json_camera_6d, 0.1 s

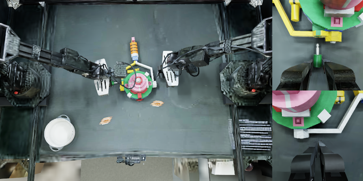R 103 -63 1007, -27 26 93, -10 -96 24, 0. L -118 -33 1012, 30 21 93, 13 96 -26, 15. Camera 990, 0 -24 -97
{"right": {"position": [0.103, -0.063, 1.007], "rotation": [-0.957, 0.031, -0.288, -0.105, -0.964, 0.243], "gripper": 0.000}, "left": {"position": [-0.118, -0.033, 1.012], "rotation": [0.944, -0.202, -0.263, 0.132, 0.957, -0.260], "gripper": 0.015}}

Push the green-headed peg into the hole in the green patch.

{"right": {"position": [0.097, -0.061, 1.010], "rotation": [-0.960, 0.028, -0.280, -0.101, -0.963, 0.249], "gripper": 0.000}, "left": {"position": [-0.115, -0.033, 1.008], "rotation": [0.938, -0.206, -0.280, 0.132, 0.956, -0.261], "gripper": 0.000}}
